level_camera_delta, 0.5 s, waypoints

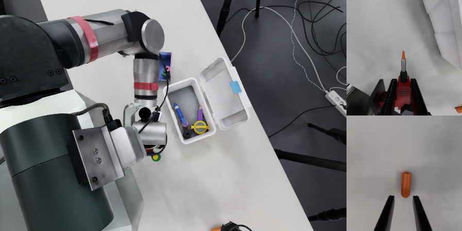R 213 866 -340, -18 98 -6, -33 0 94, 35. L -86 830 29, -1 100 -4, 98 0 -21, 26. Camera 918, 0 99 15, 100 0 0

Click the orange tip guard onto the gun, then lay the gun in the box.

R492516503500506501501 L500500500500500500474
